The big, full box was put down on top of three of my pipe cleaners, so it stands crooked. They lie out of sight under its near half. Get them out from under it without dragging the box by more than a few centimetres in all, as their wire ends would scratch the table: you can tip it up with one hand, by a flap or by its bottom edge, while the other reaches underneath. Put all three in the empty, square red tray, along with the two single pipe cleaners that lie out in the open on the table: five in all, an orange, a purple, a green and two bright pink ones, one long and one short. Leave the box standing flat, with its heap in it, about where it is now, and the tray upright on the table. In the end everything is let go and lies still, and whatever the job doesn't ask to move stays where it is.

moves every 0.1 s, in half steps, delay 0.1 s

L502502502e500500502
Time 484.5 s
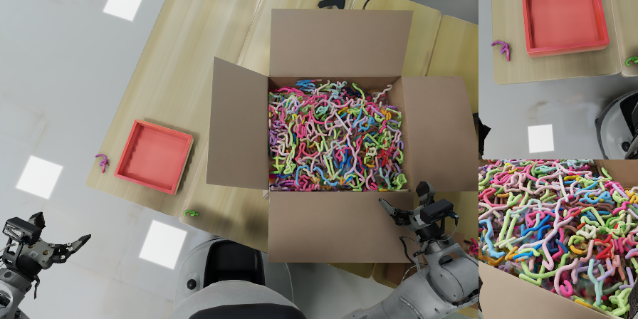C580 R610694271462525589592500539121e586716165 L389689244530558575593502462121e402693138

L507508507500502498500e497504506
L514516516498506498500e495506511
L521524525496508498500e492510519
L531530532496510496500e491512523
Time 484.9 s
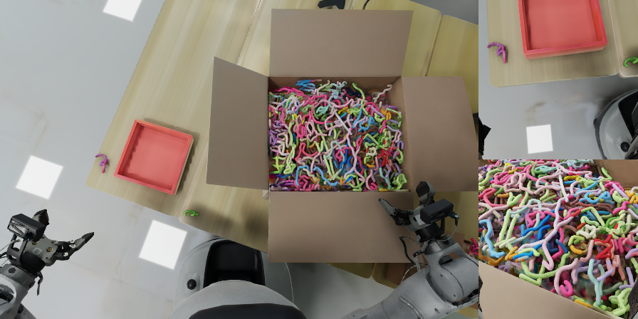C580 R610694271462525589592500539121e586716165 L391692246532559574592500460121e401694140

L540538537497514494500e491514527
L550544540496516496500e490516533
L560548543494518497500e490516537
L569552546492520497500e487516543
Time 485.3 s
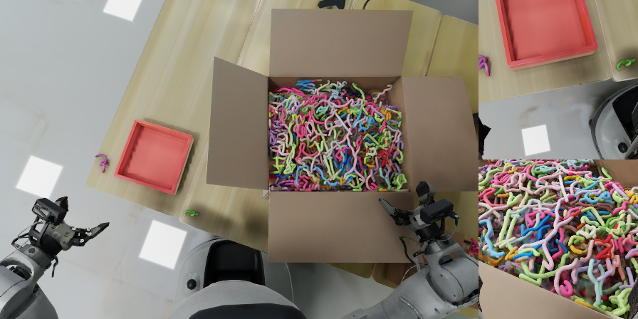C580 R610694271462525589592500539121e586716165 L399700253540560569587497452121e399696146

L577554545492524499500e485514547
L584558542492526499500e486514549
L590560538492528503500e486512551
L595564531491528505500e486510551
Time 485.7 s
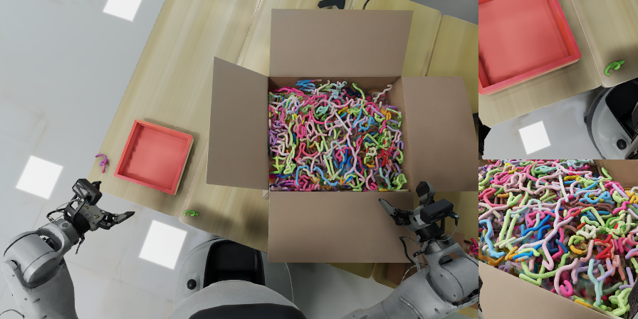C580 R610694271462525589592500539121e586716165 L415712262551564558578493438121e396699155

L596564523491530509500e488508551
L595568515491532511500e488506553
L594568509492532513500e486502555
L589572498492532515500e488500553
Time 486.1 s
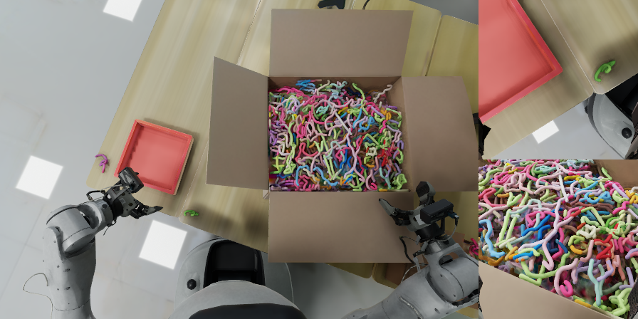C580 R610694271462525589592500539121e586716165 L434726267556571542564494424121e394701166

L582572489492534519500e488498553
L571572482492534521500e488496551
L561572477494532521500e489494547
L550572471494530521500e489490543
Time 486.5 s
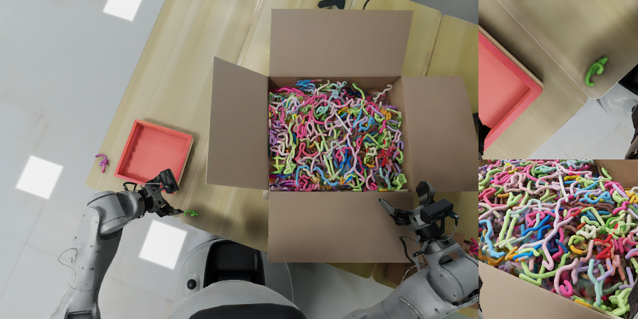C580 R610694271462525589592500539121e586716165 L449741264553581525546497411121e391700176

L538570466495530524500e489490541
L526566465495530524500e490488537
L516562464496528522500e490488535
L506558468498524522500e490488531
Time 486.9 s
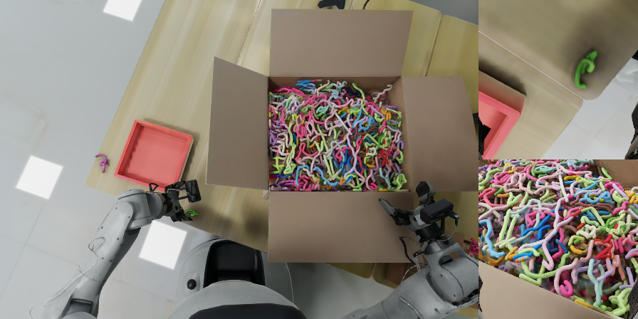C580 R610694271462525589592500539121e586716165 L456755258543590512527500404121e389698183

L499552470498522520500e493488525
L497544472498520518500e493490523
L493538475498516516500e494490519
L492530481499512512500e494492513
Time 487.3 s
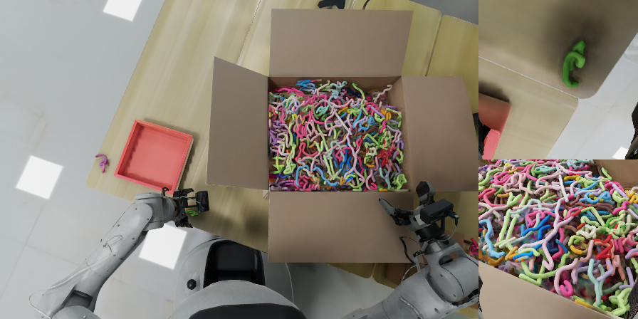C580 R610694271462525589592500539121e586716165 L456765252531595505512502401121e388696188

L491522487499510508500e497494510
L495512491499506506500e497496506
L496504498e500498504
hold
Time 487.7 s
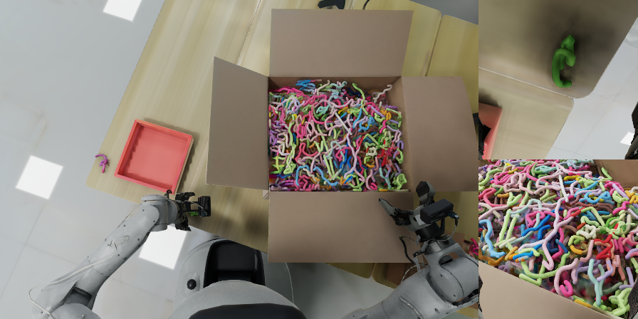C580 R610694271462525589592500539121e586716165 L455769249527596503506501400121e387695190

hold
hold
hold
L500504498500500500465
L502506498500500500465
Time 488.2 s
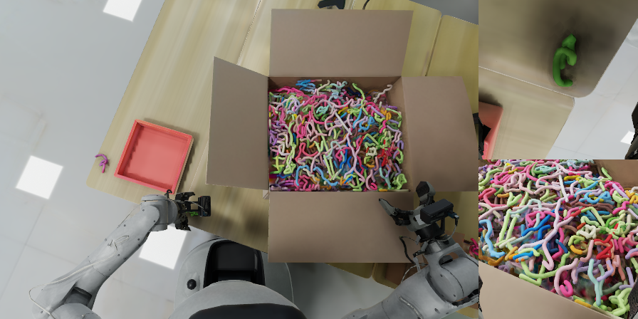C580 R610694271462525589592500539121e586716165 L454769250526596503506502400115e387695191

L504508496500500500477
L508508497498500500494e492490513
L509508495e492486517
L502506500
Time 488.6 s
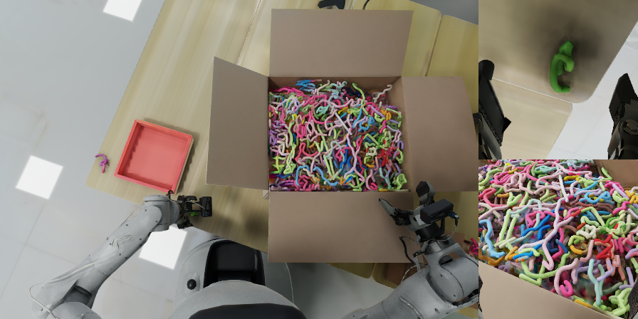C580 R610694271462525589592500539121e586716165 L456770249526596503506501400086e387695192

L504506498
L504506498
L506506499
L506506499e495492507
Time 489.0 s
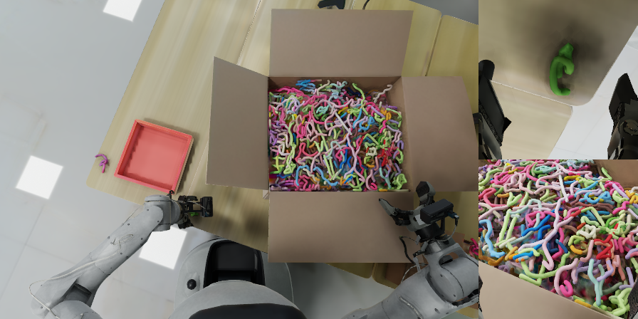C580 R610694271462525589592500539121e586716165 L456771249526597503506501400086e387694193

L508508497e495492509
L502506498
L502506498502500500464
L504506500502500500464
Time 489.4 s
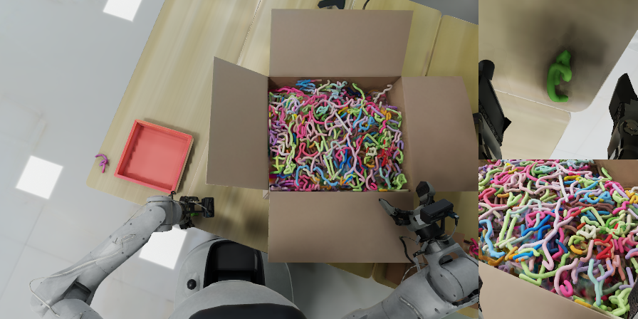C580 R610694271462525589592500539121e586716165 L457773249526597503506501400080e387693194

L506506497500500500477
L506506497500500498495
L506508497e497494508
L505508494e499494510
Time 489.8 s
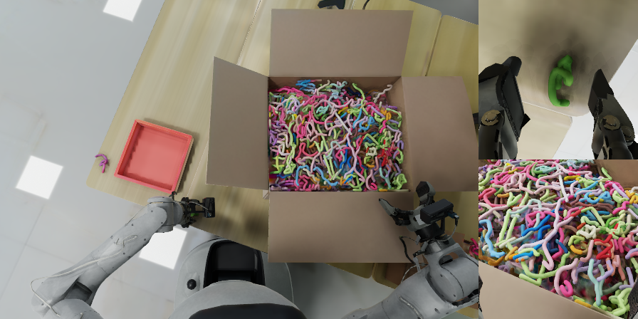C580 R610694271462525589592500539121e586716165 L458774248527596503506502400051e387694194

L502506498
L504506498
L506508499
L508508499
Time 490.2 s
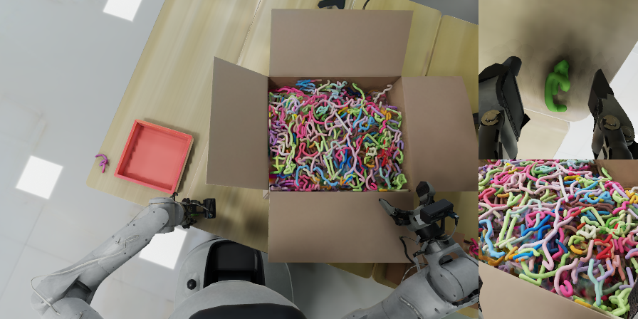C580 R610694271462525589592500539121e586716165 L458775248526596503506502400051e387693195

L506508497
L506506497
L502506496
L500508498
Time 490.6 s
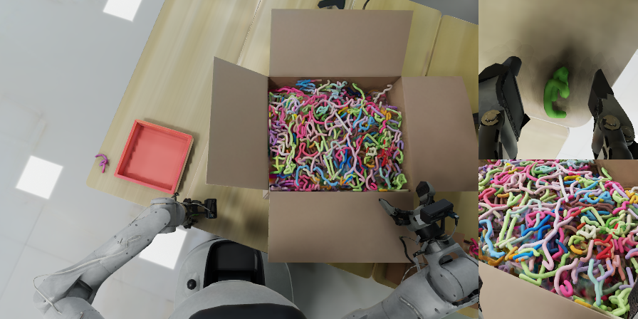C580 R610694271462525589592500539121e586716165 L459776248526596504506502400051e387694195

L500506498e497494510
L500506498e497494510
L498506500
L498504500
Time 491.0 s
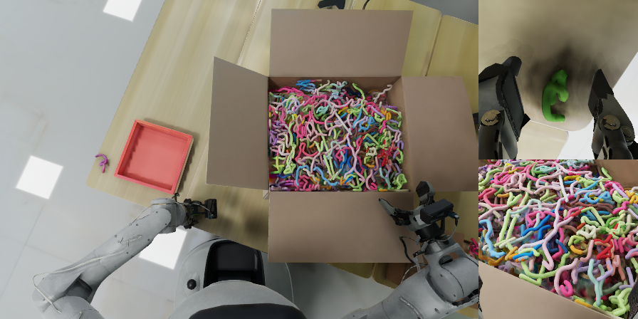C580 R610694271462525589592500539121e586716165 L459777247527596503506502400051e387693196

L498506500
L498508498
L498508498
L498508496
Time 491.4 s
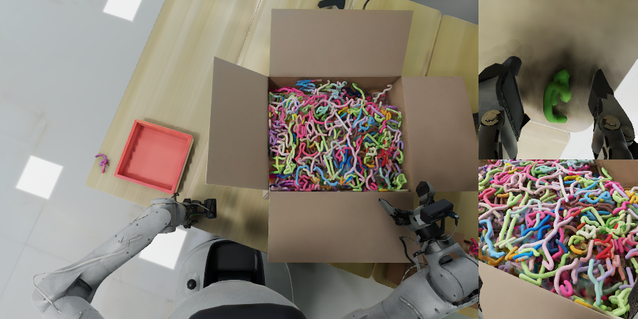C580 R610694271462525589592500539121e586716165 L459778248527596504506502400051e387693196

L500500500
hold
hold
hold
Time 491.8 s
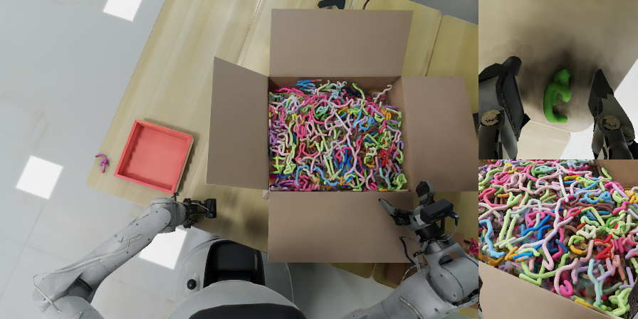C580 R610694271462525589592500539121e586716165 L459778248527596504506502400051e387693196

L502500500500500500487
L502500500500500498487
L502500498500500498460
L498500498500500500460
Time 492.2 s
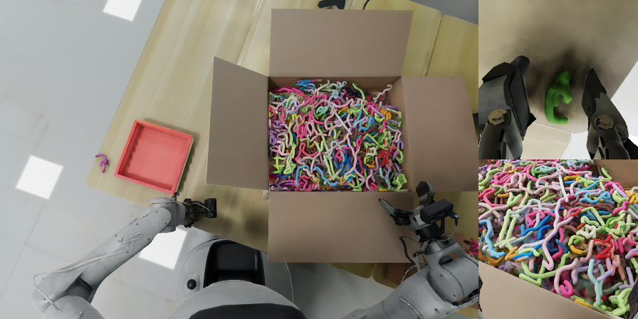C580 R610694271462525589592500539121e586716165 L459778248527596504506502400033e387693196

L498500500500500500474
L498500500500500500480
L498500500500500500481
L500500500500500500481
L489454509
L478410516
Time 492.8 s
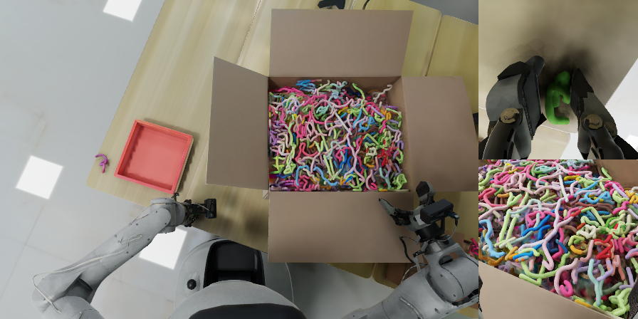C580 R610694271462525589592500539121e586716165 L458777247527596503506501400020e386692196

L463394540
L450404547
L440410554
L439412556
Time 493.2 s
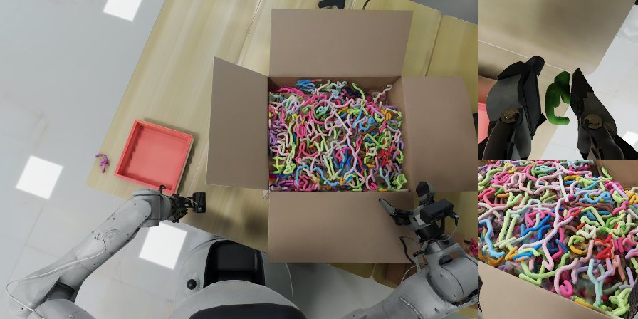C580 R610694271462525589592500539121e586716165 L450758253527596502506500400020e380683197

L464448536
L488482517e491482505
Le498490504
hold
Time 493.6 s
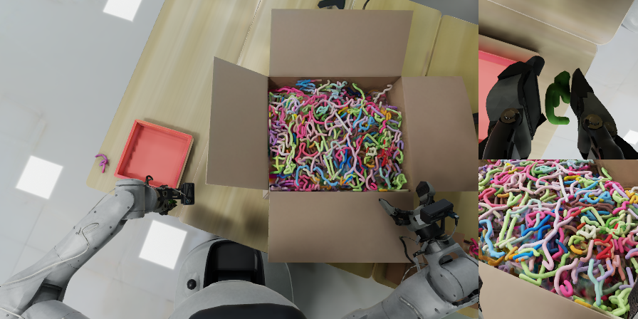C580 R610694271462525589592500539121e586716165 L444750259527596503506502400020e377677199

hold
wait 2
L501500510502498500490e502502504
L494502536504488500490e509508511
L484508571504478500490e518516522
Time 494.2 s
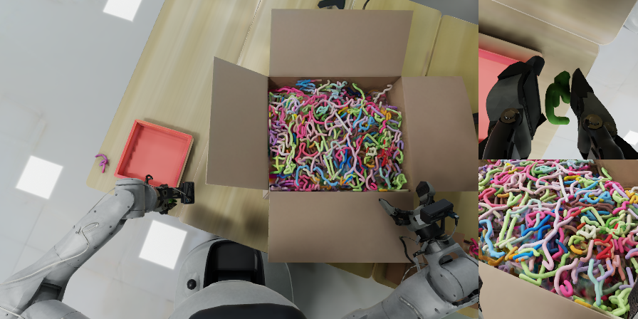C580 R610694271462525589592500539121e586716165 L443749261527596505508503400020e377677200

L475510600504468500490e526524535
L469510617504460500490e533526544
L468508621504456500490e539524551
L468508619502454500490e544522553
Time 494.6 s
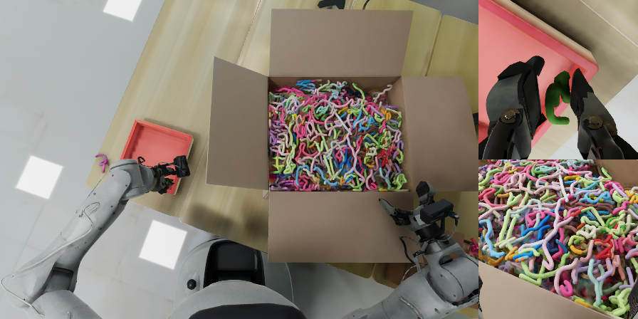C580 R610694271462525589592500539121e586716165 L438752281524596513533505406020e383681207

L471508611500456498490e548518556
L477508598498458498490e548514554
L481506580496462498490e547508550
L489504561494470497490e541504543
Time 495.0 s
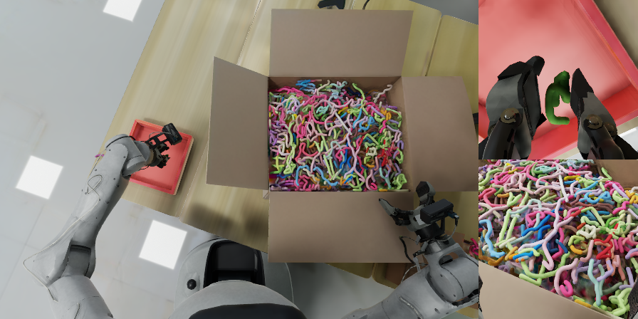C580 R610694271462525589592500539121e586716165 L433754302520596520561504421020e392685217

L493504543496478500490e532502534
L499502526498486500490e520500520
L499500510e509500509
hold
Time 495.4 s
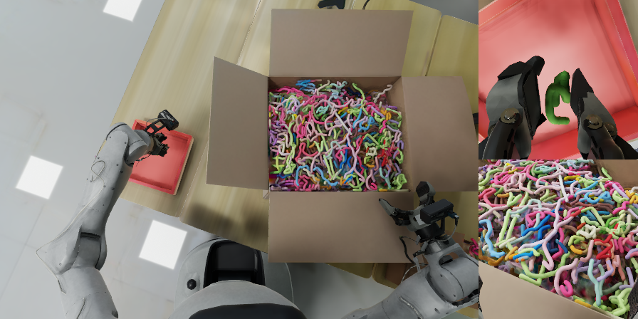C580 R610694271462525589592500539121e586716165 L431755309518596520571501430020e397685223

hold
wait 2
L500514500
L500526500
L500532498
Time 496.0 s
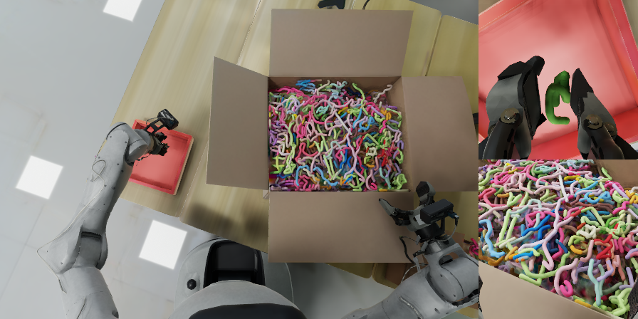C580 R610694271462525589592500539121e586716165 L431756310518596520572502430020e398686223

L500532496
L500524496
L500526496
L500530498
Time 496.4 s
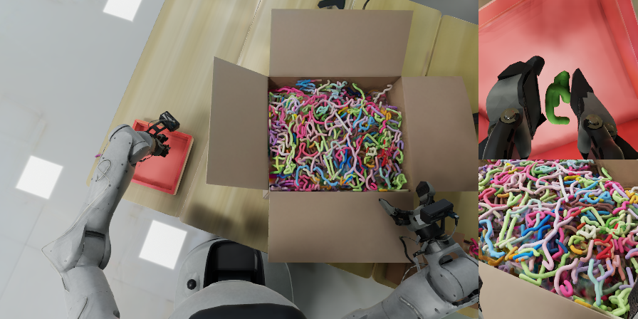C580 R610694271462525589592500539121e586716165 L431761310518596520572502430020e400687223

L500534496
L500532496
L500526496
L500526496
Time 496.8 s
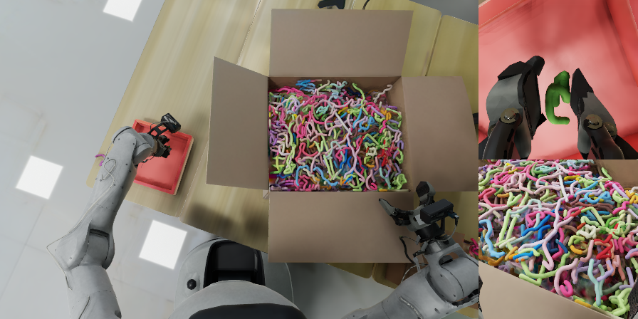C580 R610694271462525589592500539121e586716165 L431767310517596520572502430020e401688224

L500530496
L500532496
L500532496
L500526498
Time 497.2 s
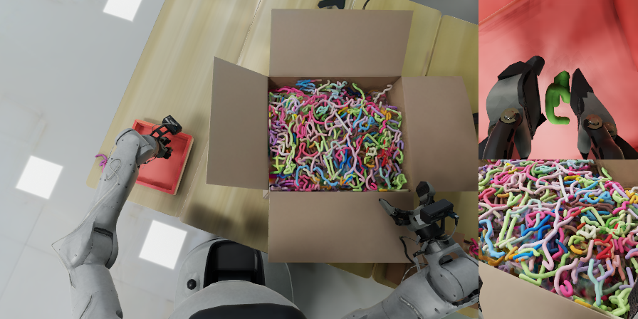C580 R610694271462525589592500539121e586716165 L431772310518596520572502430020e403689224

L500514496498500500520
L502504498500500500520
L502500500500502500516
hold
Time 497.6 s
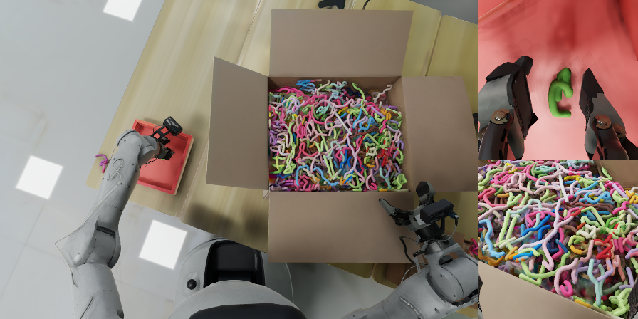C580 R610694271462525589592500539121e586716165 L431775310518596520572501430037e405690225

hold
hold
hold
L497458490
L494414481
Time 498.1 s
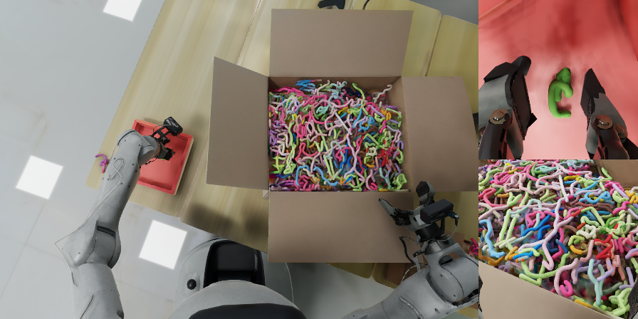C580 R610694271462525589592500539121e586716165 L431773309517597519571501430038e403689224

L481400470502500498513
L477408455502500498513
L470414444500500500519
L472414443500500500513e429448454
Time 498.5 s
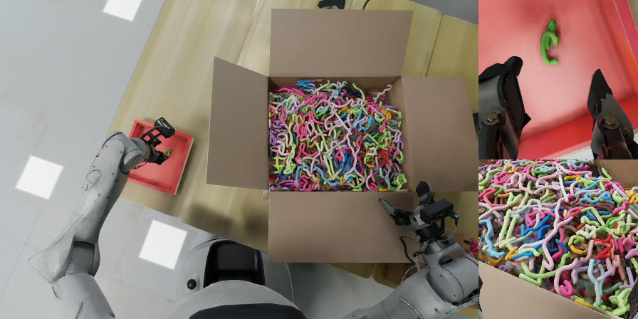C580 R610694271462525589592500539121e586716165 L428754301518596519571501430052e392685217

L482450466502500500507e455460473
L489486489
L500502496
hold
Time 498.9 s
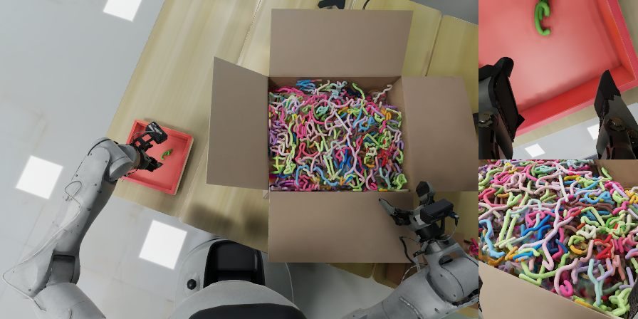C580 R610694271462525589592500539121e586716165 L425746296518596520571501430062e384680212

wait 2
L493500507502496500500e502502502
L473496529506490501500e506510503
L442492554510482501500e514518502
L414494565514472500500e518526502
